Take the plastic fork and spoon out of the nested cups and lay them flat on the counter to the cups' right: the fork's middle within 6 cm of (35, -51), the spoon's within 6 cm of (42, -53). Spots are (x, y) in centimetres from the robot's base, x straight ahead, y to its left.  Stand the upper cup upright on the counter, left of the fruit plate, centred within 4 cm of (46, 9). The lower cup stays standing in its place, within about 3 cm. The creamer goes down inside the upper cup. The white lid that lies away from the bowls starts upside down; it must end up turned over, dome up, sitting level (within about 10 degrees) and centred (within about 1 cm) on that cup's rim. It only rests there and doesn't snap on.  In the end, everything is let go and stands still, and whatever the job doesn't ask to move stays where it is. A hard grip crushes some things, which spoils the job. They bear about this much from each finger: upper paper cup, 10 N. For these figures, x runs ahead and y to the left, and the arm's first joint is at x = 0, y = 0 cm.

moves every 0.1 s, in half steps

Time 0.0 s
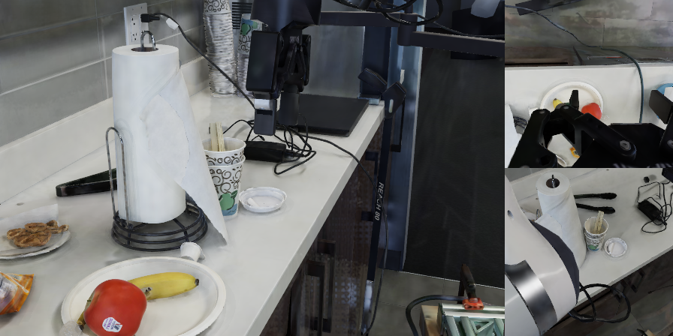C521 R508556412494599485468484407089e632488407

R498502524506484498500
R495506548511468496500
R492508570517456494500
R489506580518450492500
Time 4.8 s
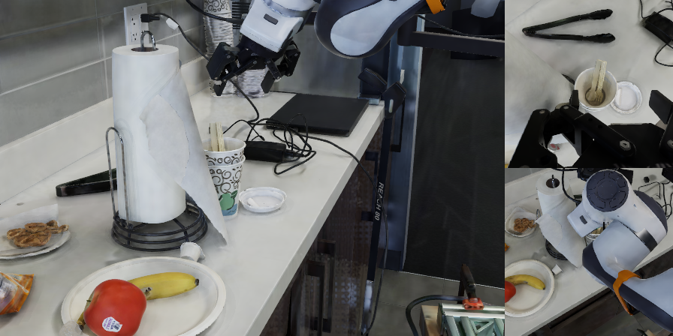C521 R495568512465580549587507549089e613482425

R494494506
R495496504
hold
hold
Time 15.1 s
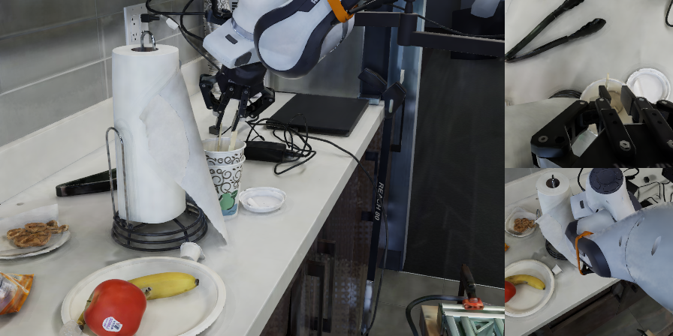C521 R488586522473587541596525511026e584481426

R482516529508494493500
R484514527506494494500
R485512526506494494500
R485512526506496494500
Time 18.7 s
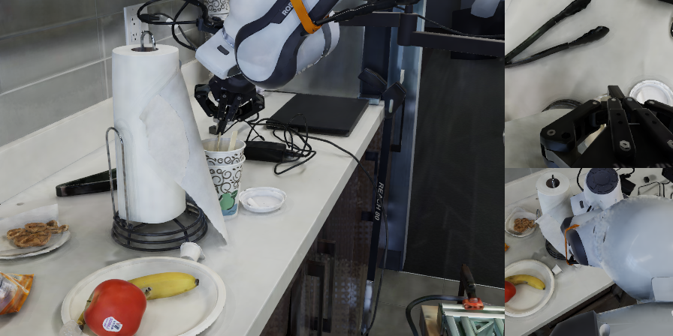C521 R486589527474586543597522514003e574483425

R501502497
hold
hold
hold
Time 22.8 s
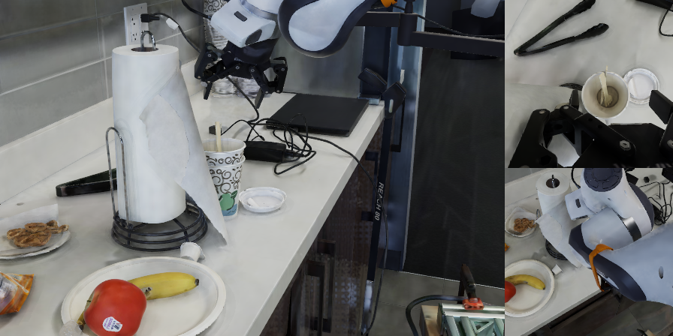C521 R491574516471585544596523519089e600480425

hold
hold
R500506506505484503460
R497512511509468503460
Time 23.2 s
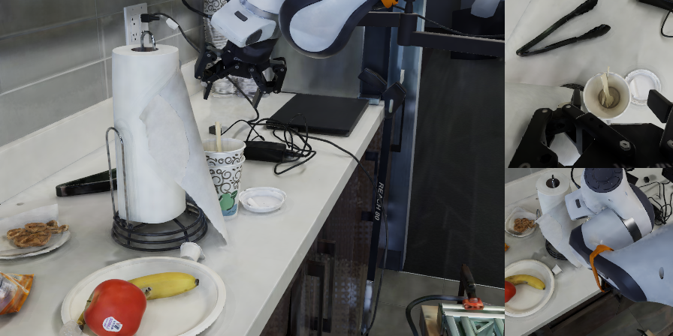C521 R490574516469584544595524522081e600480425

R499520517514454504460
R502524518516448503461
R497526516516446503471
R493526511514444504480
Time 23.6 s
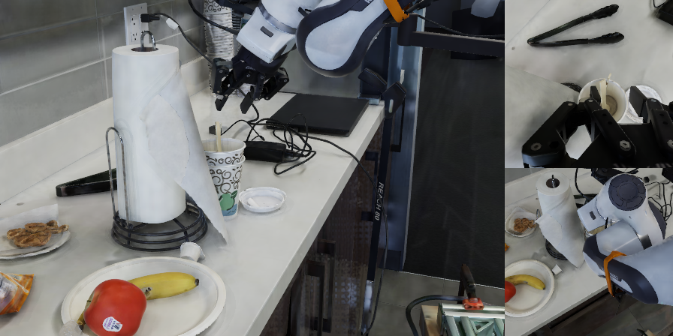C521 R491577519456579542586523546042e601481429

R491524510515444506490
R489522510515444506500
R482526510510458505500e541534583
R476530510503472503500e524532576
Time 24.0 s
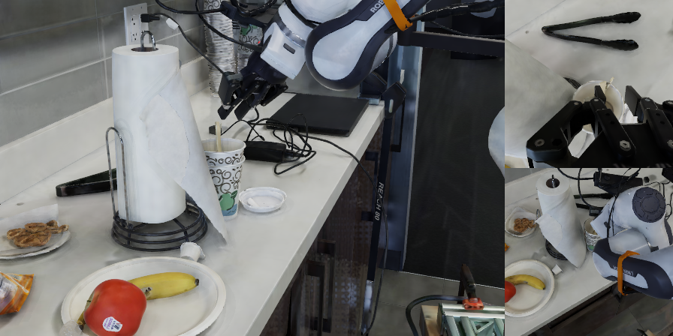C521 R490581521446576536573521565036e605484437

R472528511501482502500
R470518518503488501500
R472510524504490501500
R475506527506492500500e489516537
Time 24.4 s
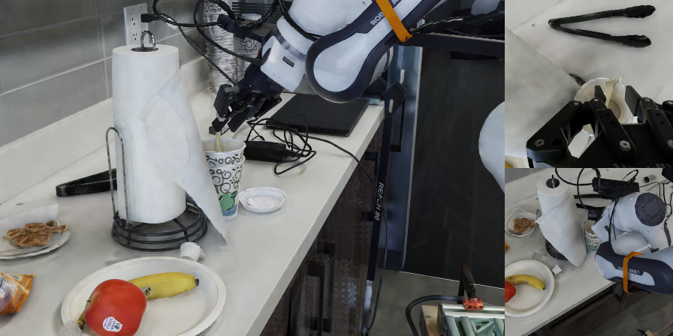C521 R487586520443575532569523569036e605487444

R480504528508494497500
R480502528506496500500
R480502528e497518535
R482498527e500516532
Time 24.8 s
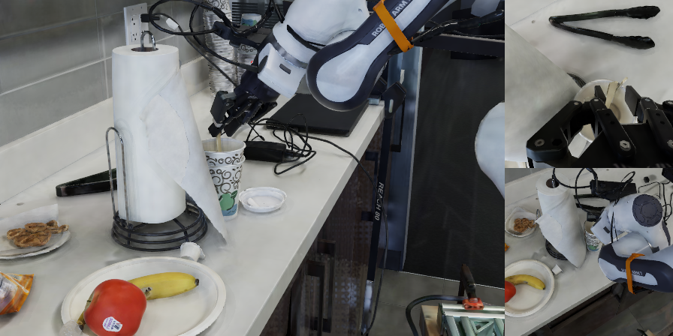C521 R486588521442575532567521571036e604488447

R485492526
R490490527
R492488526
R492490526
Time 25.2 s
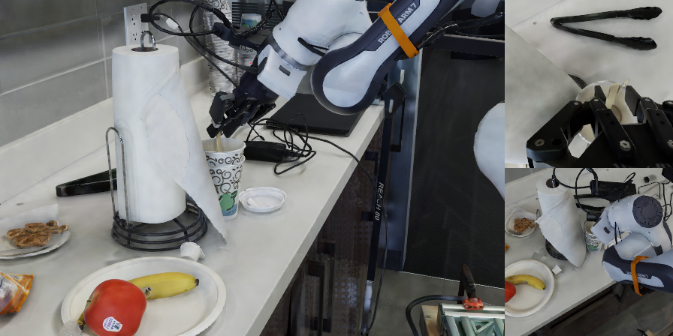C521 R485588521441574532567522571036e605490450

R492490526
R494492521
R496496514
R498498507
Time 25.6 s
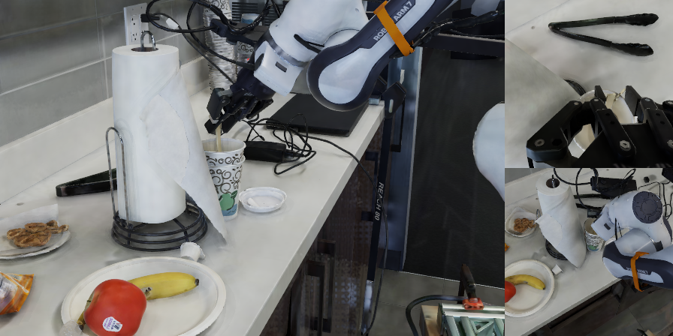C521 R484587524442574533567521571036e604490450

hold
hold
hold
hold
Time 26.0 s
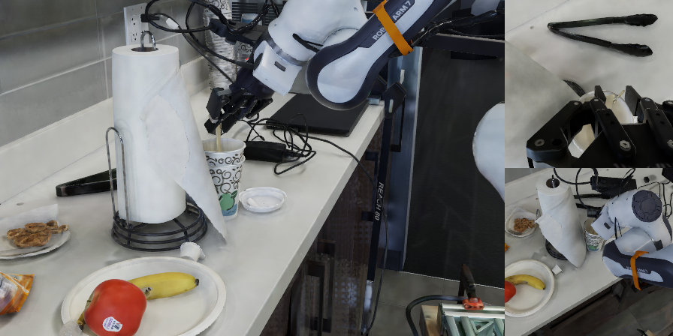C521 R484587524442575533567520571036e604490450

R502500499500500500463
R502500499500500500463
R502500499500500500467
R502500499500500500477
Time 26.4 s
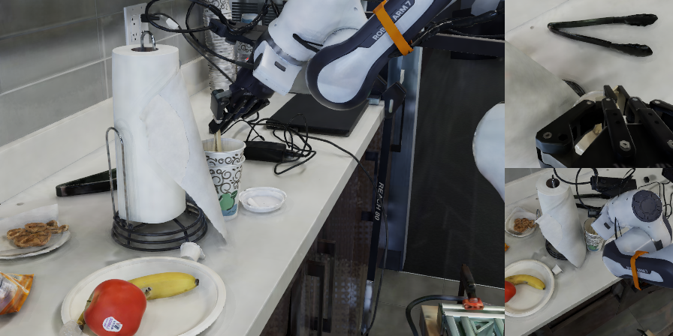C521 R484587524442575533567520571012e604490450

R502500499500500500487
R502502499500500500489
R502502499500500500489
R502502499500500500489
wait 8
R504484499
R506466498
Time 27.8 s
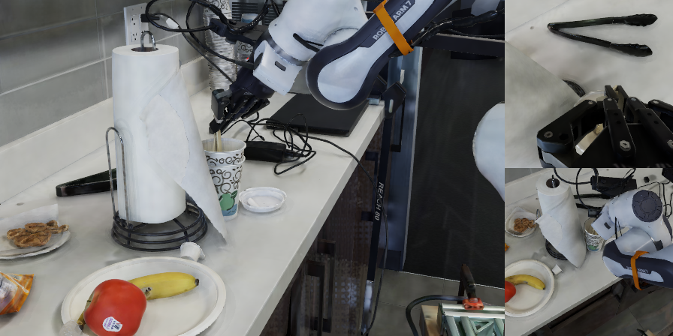C521 R484587525442575533568520571011e605490450

R506450498
R505438496e563514500
R503424495e575520504
R501408496
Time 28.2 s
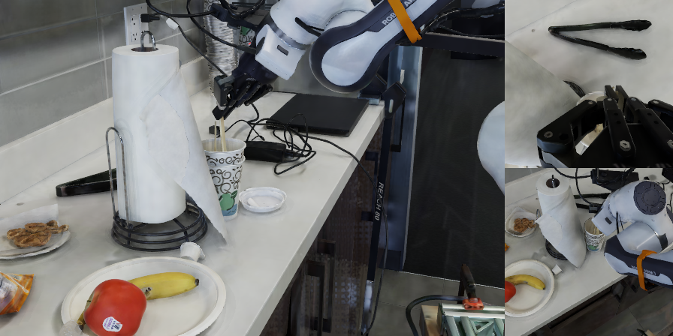C521 R485579524444575534568519571011e611491449

R497394499
R497386497
R498386494
R499388492e565532510
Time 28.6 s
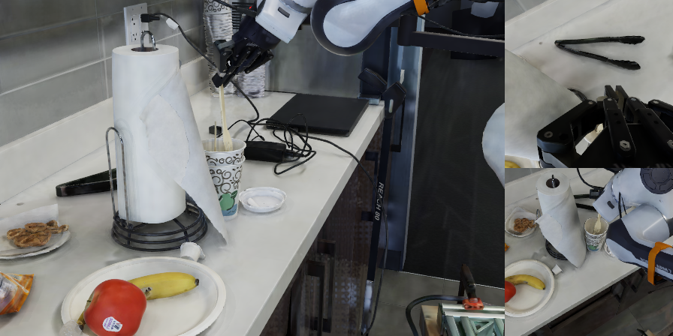C521 R486564525443574535569519570011e620493448

R499420490e548526511
R498452488496494501490
R498478488496494501490
R498492488
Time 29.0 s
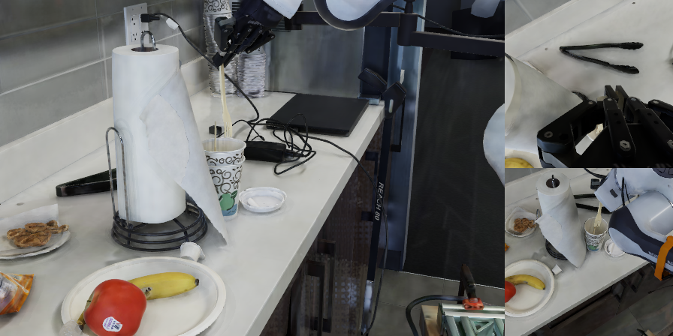C521 R486557525442574534568521570011e625496449

R496494489
R494494489
R494496489
R495496491
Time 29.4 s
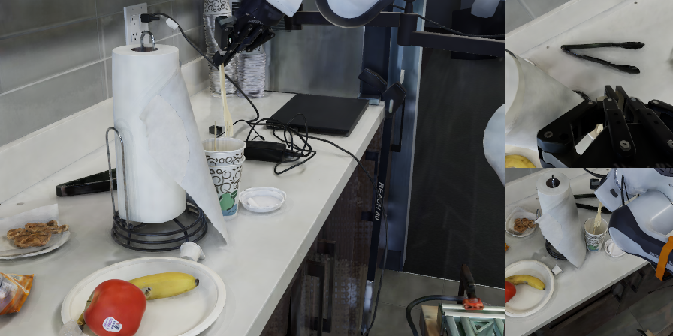C521 R486556524442574533567520571011e626496450

R496498495
R497500497
hold
hold
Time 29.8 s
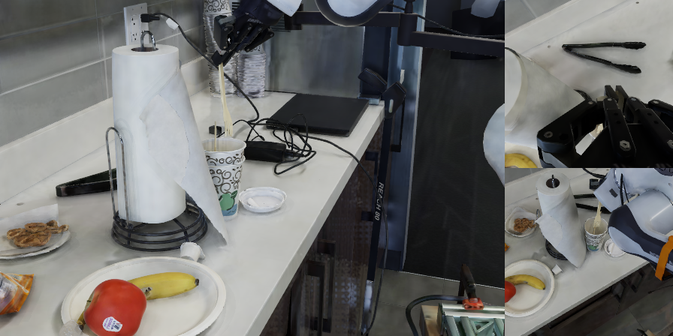C521 R486556524442574533567521572011e626497450

hold
hold
hold
hold
R509500503493516504490
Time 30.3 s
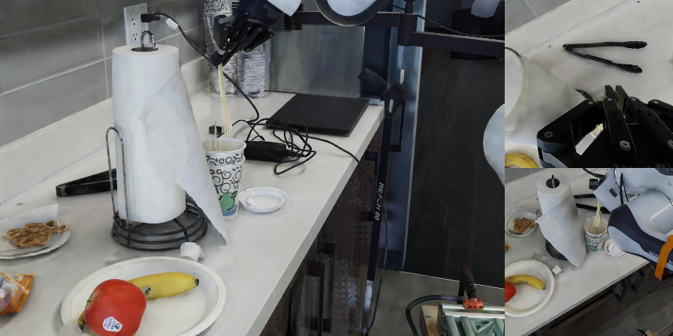C521 R485556523442575532567521571011e626496450

R518500504486530509490
R527500506481542513490
R533502504480548515490
R534506501478552516490
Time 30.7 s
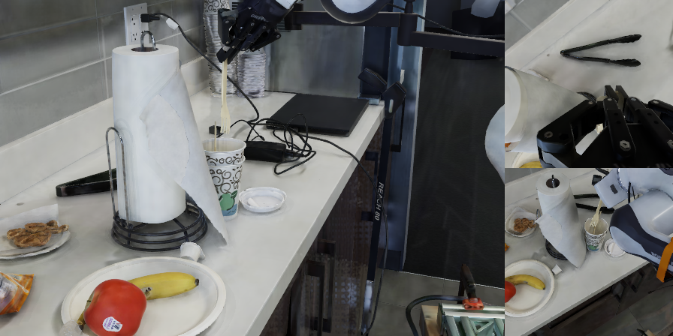C521 R488555524443574534576532556011e627495447

R534510501478554516490
R534512501478554516490
R532512502479554518490
R532514502479554518490
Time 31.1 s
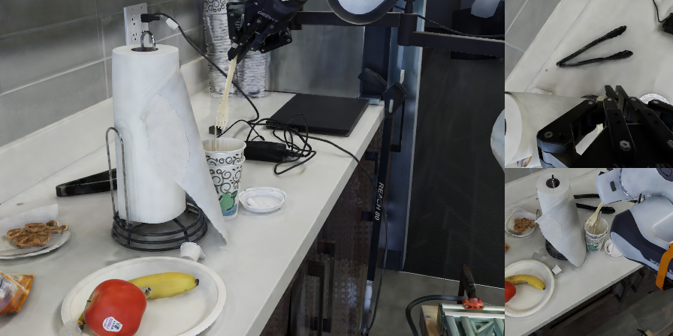C521 R493554524446574539584545532011e627492441

R532514502479554518490
R532514502479554518490
R532514502477554518490
R532516502477554518490
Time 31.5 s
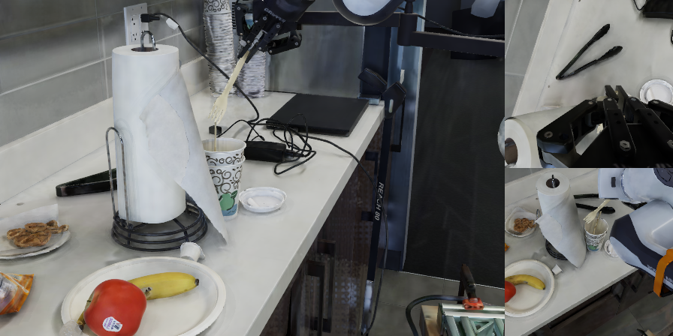C521 R497554525450575543584554505011e626489434

R532516502477552518490
R532516502477552518490
R532518502477552518490
R532518502477554518490
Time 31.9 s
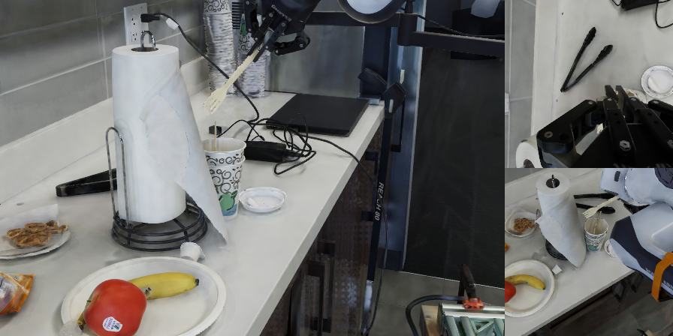C521 R502554525453576545577560478011e625487429

R532520502476554516490
R534520501476554516490
R534524501475554515490
R536526501475554515490
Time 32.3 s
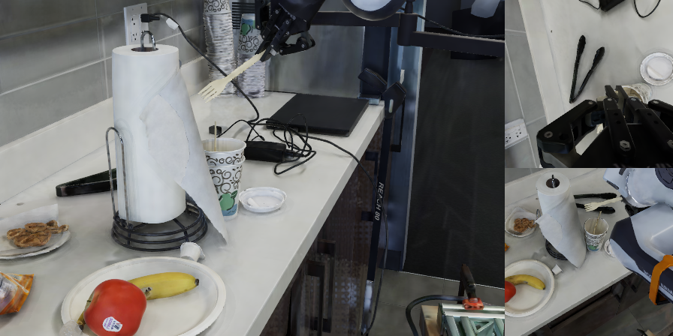C521 R505554525457577547564563456011e625486425

R536530501475552515490
R536532501475552515490
R537536502475554515490
R537540502475554515490
